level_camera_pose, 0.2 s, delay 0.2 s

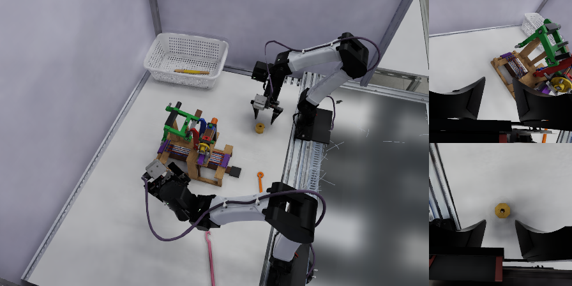R 197 1024 832, -29 77 -57, -89 1 46, 65. L -160 894 499, -50 22 84, 77 -34 55, 60. Camera 1074, -1 82 57, 100 1 0
R549756458471577443411501546065 L460723375450522584577466555060

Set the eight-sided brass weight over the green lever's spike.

R547760456471577443411500545065 L460723375450523584577466555060
